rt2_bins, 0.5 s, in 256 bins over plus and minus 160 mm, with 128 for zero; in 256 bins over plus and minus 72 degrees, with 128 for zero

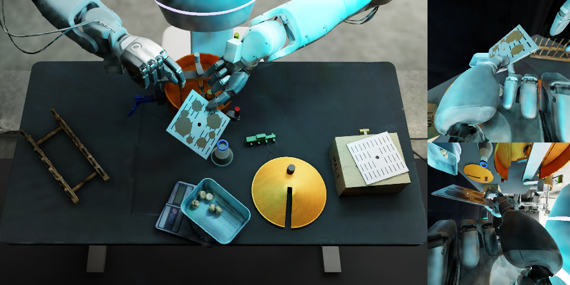R 380 -72 279, 35 56 -76, -67 -41 -61, 29, tips -48 -77 199, -44 -116 199, -24 -78 97, -3 -79 92, 16 -86 82. L 427 5 237, 75 -66 -8, -46 -43 -78, 2, tips -38 91 188, -39 101 188, -24 80 99, -4 81 93, 15 86 83. Camera 988 7 1223, -43 1 -91, 2 100 0

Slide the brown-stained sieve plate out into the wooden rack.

0 162 120 135 132 99 117 169 128 128 128 128 128 128 128 128 128 128 128 128 128 128 128 128 128 128 128 128 128 255 128 128 128 128 128 128 128 128 128 128 128 128 128 128 128
